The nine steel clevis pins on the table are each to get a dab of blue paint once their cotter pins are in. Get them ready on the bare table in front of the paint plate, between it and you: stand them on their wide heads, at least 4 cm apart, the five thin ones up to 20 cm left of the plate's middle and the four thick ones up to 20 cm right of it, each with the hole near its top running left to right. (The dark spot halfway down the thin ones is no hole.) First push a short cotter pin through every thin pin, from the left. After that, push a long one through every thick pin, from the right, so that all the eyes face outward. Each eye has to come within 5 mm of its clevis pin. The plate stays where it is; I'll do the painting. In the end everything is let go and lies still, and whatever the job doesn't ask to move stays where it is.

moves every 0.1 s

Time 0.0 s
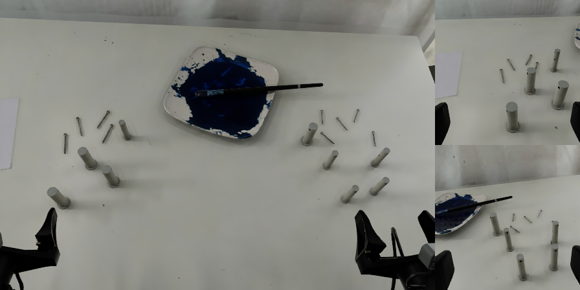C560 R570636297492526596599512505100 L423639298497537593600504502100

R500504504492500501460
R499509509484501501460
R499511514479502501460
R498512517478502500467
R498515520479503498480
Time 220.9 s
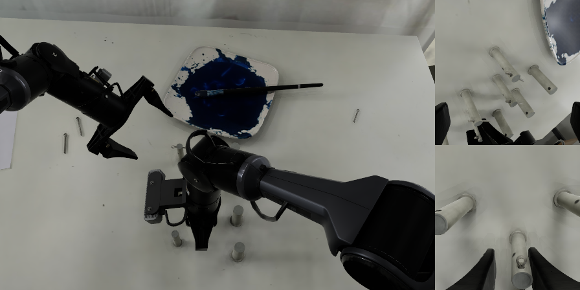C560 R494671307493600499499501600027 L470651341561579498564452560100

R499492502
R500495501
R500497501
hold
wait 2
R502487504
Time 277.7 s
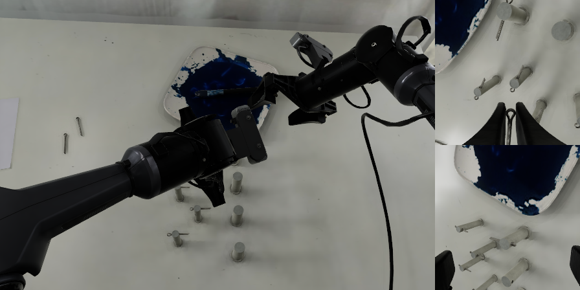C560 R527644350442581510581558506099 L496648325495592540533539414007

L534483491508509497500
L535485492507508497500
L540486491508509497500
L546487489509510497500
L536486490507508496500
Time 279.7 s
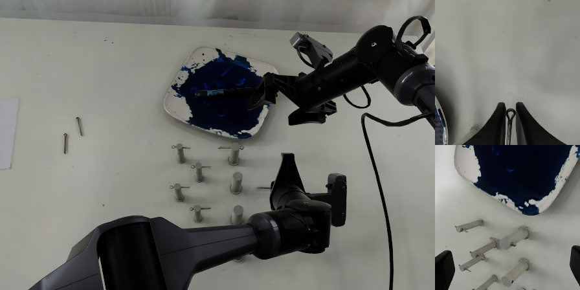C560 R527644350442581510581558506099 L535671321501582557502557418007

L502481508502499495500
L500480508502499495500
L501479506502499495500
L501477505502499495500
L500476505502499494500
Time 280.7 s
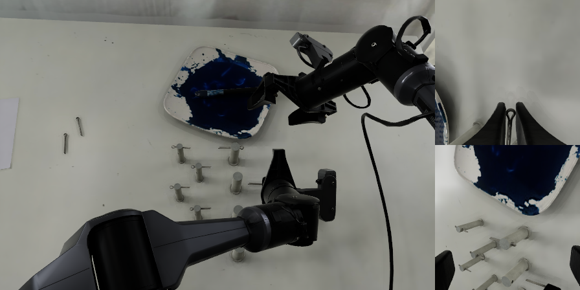C560 R527644350442581510581558506099 L531671324501582557502557418007

L507477502502499495500
L506481502502499496500
L504487502501499497500
L502493501
L500498500
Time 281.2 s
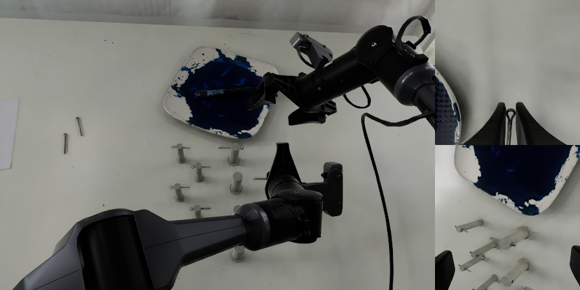C560 R527644350442581510581558506099 L533666325505581559505559419007

hold
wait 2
L498498503500497498500
L496495506500494495500
L496496505500494496500
L498498503500496497500
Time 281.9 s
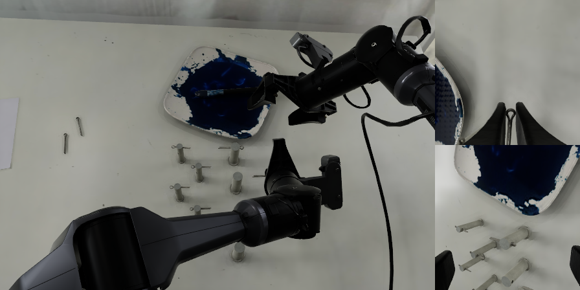C560 R527644350442581510581558506099 L532665326505580559512558420007

L496501500
L493501499
L494501499
L493502500
L493502500
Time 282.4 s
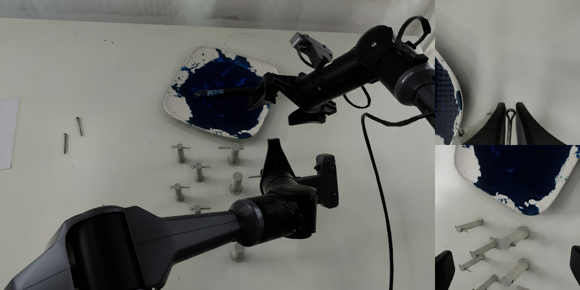C560 R527644350442581510581558506099 L530664326504581559513558420007

L494502500
L496502501
hold
hold
hold
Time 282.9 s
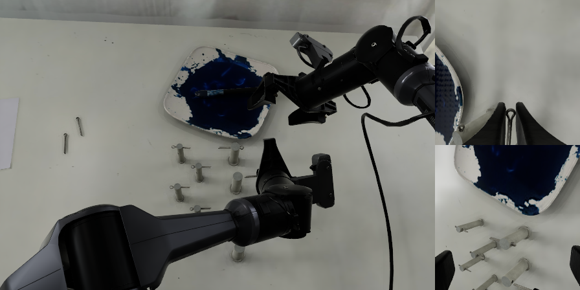C560 R527644350442581510581558506099 L528664326504581559513558420007

hold
hold
hold
hold
hold
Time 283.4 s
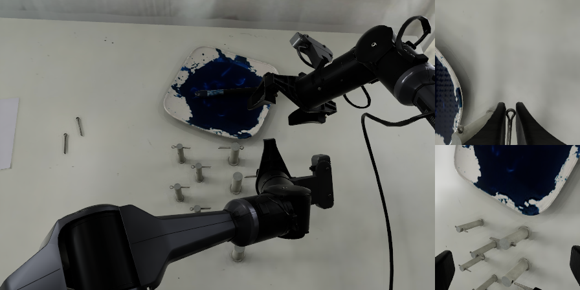C560 R527644350442581510581558506099 L528665326504580559513558420007

L499500500
L498500500
L498500500
L497500500
L497500500
L496500500
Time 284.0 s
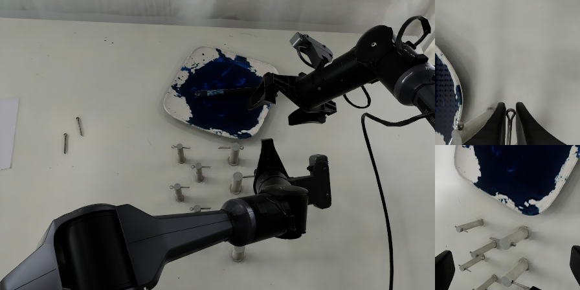C560 R527644350442581510581558506099 L527665326504581559513558420007

L496500499
L496501499
L497501499
hold
hold
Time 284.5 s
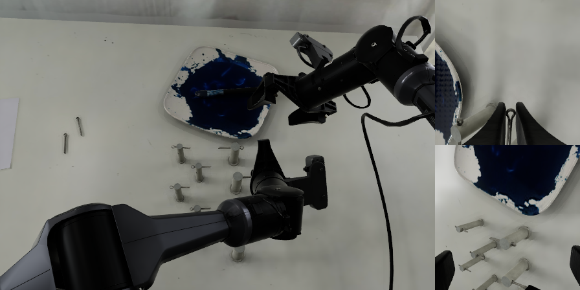C560 R527644350442581510581558506099 L526665326504580559513558420007

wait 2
L499500500
L497500501
L495500500
L493500499
L492500499
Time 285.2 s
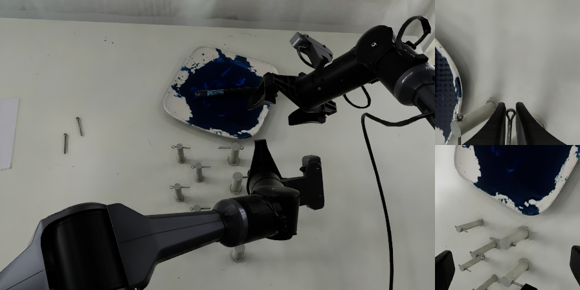C560 R527644350442581510581558506099 L524665325504581559513558420007

L491501500
L491501500
L491500499
L492500499
L492500500
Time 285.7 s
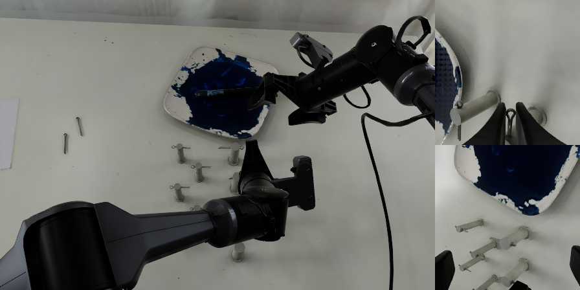C560 R527644350442581510581558506099 L520665325505580559513558420007

L495500500
L494501500
L493501500
L495501500
L495500500
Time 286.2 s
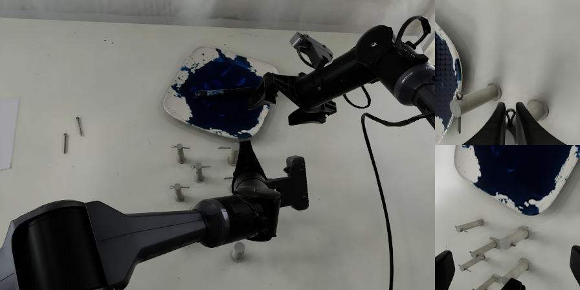C560 R527644350442581510581558506099 L518665325505580559513558420007

L495500499
L496500499
L498500500
hold
hold
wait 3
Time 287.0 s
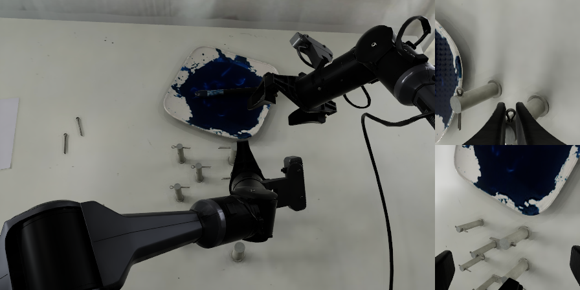C560 R527644350442581510581558506099 L517665325505580559513558420007

L499501500500500501514
L499501500500500501511
L499501500500500501505
hold
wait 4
L496490497499497500506
